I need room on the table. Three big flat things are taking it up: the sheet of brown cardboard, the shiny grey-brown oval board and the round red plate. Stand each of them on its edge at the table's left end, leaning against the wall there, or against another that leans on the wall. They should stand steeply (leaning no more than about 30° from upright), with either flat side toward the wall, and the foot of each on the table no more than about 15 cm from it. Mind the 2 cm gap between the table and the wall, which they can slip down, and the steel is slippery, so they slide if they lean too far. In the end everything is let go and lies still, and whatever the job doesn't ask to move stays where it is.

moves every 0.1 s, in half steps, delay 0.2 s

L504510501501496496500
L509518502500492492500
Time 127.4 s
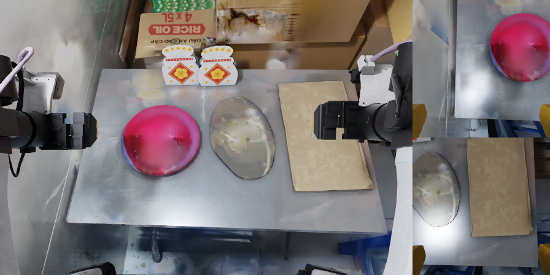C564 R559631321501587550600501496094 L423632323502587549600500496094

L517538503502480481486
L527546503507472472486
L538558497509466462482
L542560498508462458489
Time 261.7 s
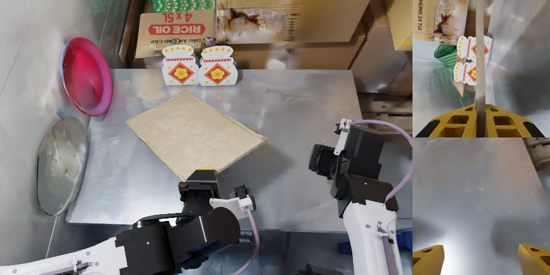C564 R567676323519577561596499471061 L492651308523541588520587455003

L472414536476480448497
L463418532478478447497
L456418527481478447497
L448420524483476446497
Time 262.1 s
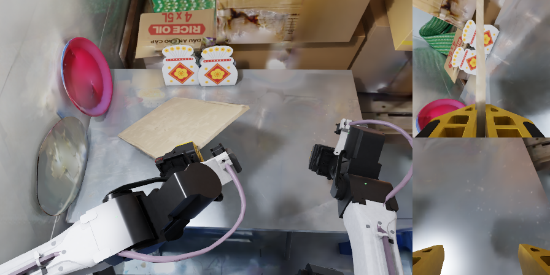C564 R567676323519577561596499471061 L484638315518549585543574448003

L443422521485476446497
L442428515488476449497
L445436513491476453497
L465450507492484461497
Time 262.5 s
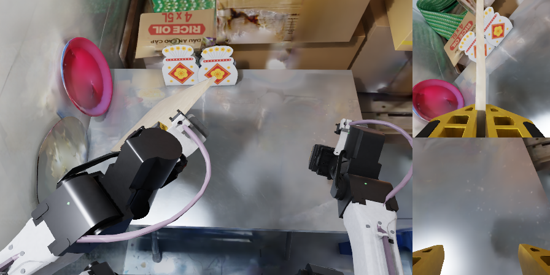C564 R567676323519577561596499471061 L472628319514552584566558452003

L461454508493482463497
L452454507490480461497
L463458507494484467497
L462456505493482465497
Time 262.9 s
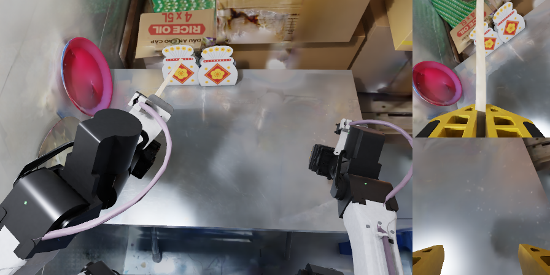C564 R567676323519577561596499471061 L461622320510555583580545461003

L454460505489478463497
L447460508486472460497
L452464513486472460497
L460474514486474458497
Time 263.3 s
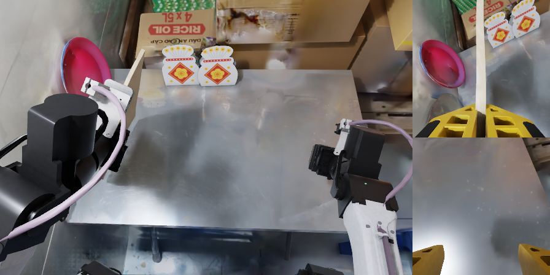C564 R567676323519577561596499471061 L449617320504559581591532473003

L464476513486476458497
L465480511488478460497
L463482511490482461497
L457496508494490471497
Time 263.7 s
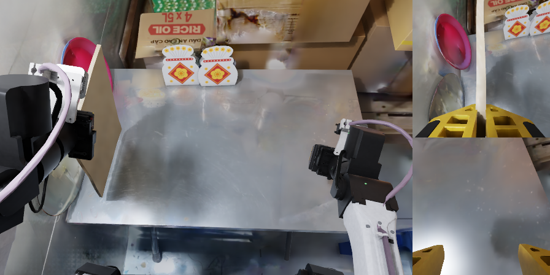C564 R567676323519577561596499471061 L437614320497566576598515490003

L452506507497498476497
L475506507499508484497
L483512507500514490497
L485514507500516492497
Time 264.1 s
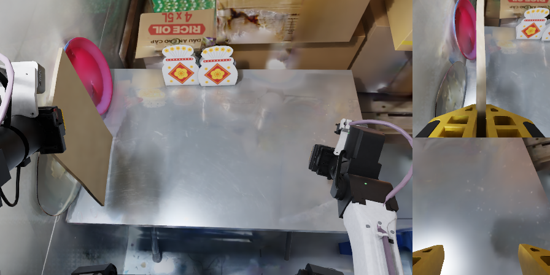C564 R567676323519577561596499471061 L425614319495569573600503505003

L479516506501514494497
L492506510503514493497
L496502511505516493497
L496500513505514493497
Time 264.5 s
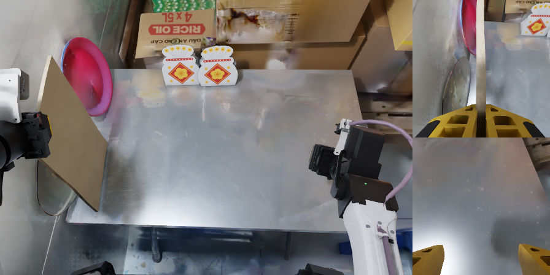C564 R567676323519577561596499471061 L419617318496570571600501504003

L492502514505512495497
L495502515503512495497
L495502517503510495497
L493500518503510493497
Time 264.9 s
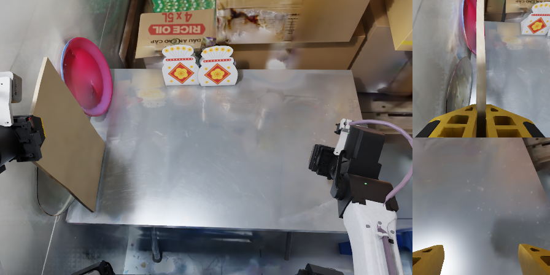C564 R567676323519577561596499471061 L416618318498570572600501502003

L491502518503510493497
L494504520503508493497
L501502518503510493497
L505502517502508491497
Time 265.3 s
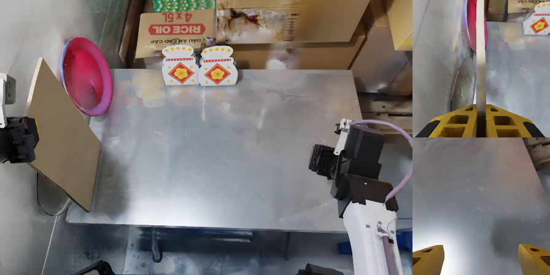C564 R567676323519577561596499471061 L414618318498569572600501502003

L505500517502508491497
L505502517502508491497
L503502518503506493497
L503500516501506494497
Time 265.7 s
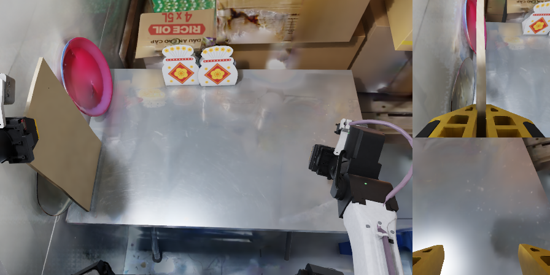C564 R567676323519577561596499471061 L414618318499569572600501501003

L504500509
L503498506
L502494500
L502492498
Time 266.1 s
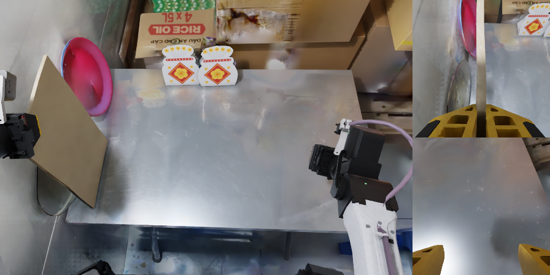C564 R567676323519577561596499471061 L414619320503569572600497498003

L500492498
L500494498
L500494498
L500496498
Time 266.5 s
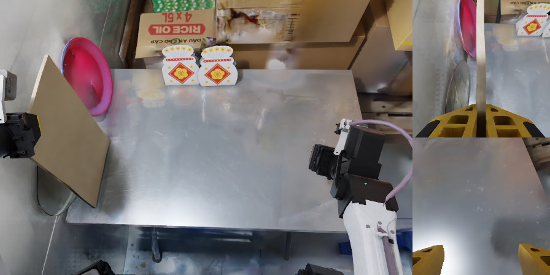C564 R567676323519577561596499471061 L414619320504569572600497498003

L500496498
hold
hold
hold
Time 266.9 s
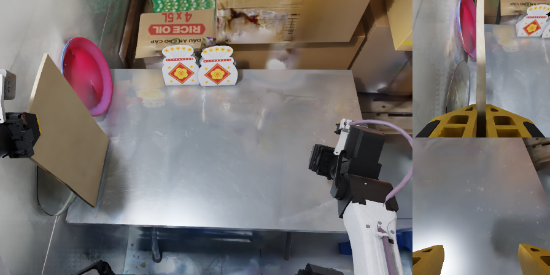C564 R567676323519577561596499471061 L414618320504569572600497498003

hold
L493502497502498502497
L487504496
L483510495504500501497
L485514497506502499497
L491516498504504499497
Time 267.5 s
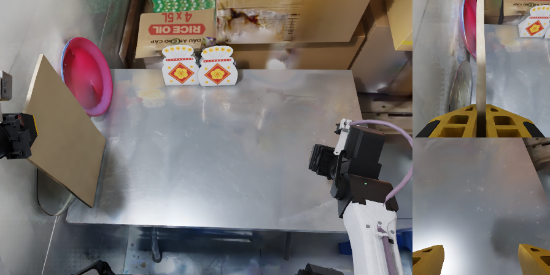C564 R567676323519577561596499471061 L412618320502568573600498500003

L500522500502506498497
L504524501502506498497
L506526501
L506524501
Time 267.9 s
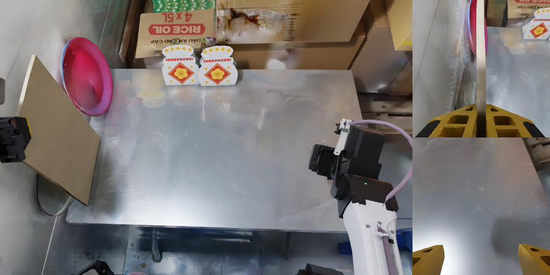C564 R567676323519577561596499471061 L410619319501567575600499500003

L504524501
L504520501
L504516501
L504514501
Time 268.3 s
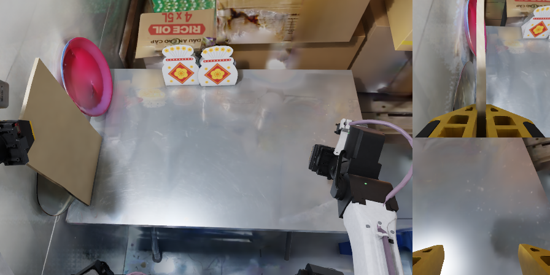C564 R567676323519577561596499471061 L410621319502566575600498499003

L504512501
L504512499
L504510499
L502508500
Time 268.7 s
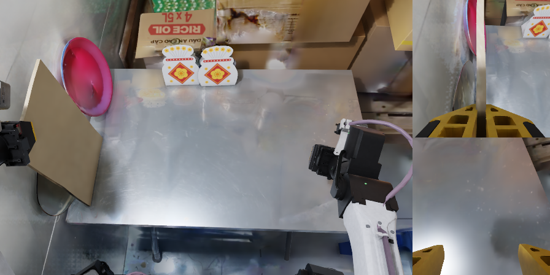C564 R567676323519577561596499471061 L410622319502566575600498499003

L502508502
L501508504
L501508504
L501508504
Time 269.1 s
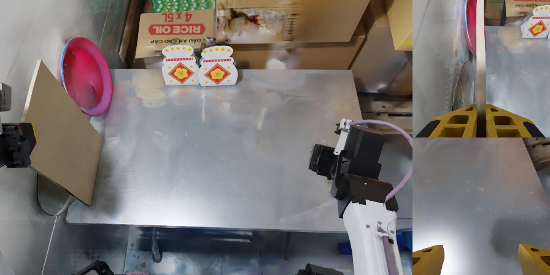C564 R567676323519577561596499471061 L411622319502566575600498498003

L500506502
L500506502
L500506502
L498506502
L498506502
L498508500498500498514
L498508500498498500511
L490508500498496511514
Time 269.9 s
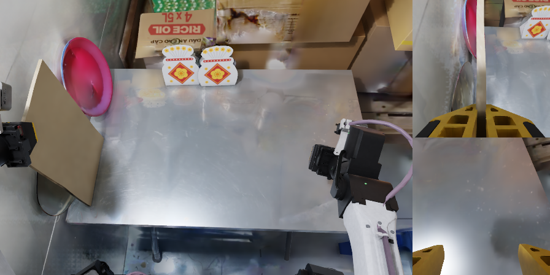C564 R567676323519577561596499471061 L411622319503565576600498497005

L481494498501492524506
L473488495503488536507
L468486492502486542500
L473484487503488536500
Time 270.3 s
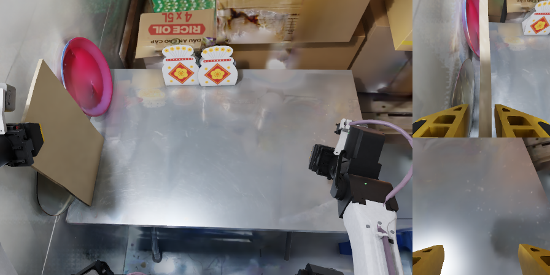C564 R567676323519577561596499471061 L410625321501567574600500498020

L471482485503486536505
L471482487503488536500
L471480487503488536500
L471480487503486538500
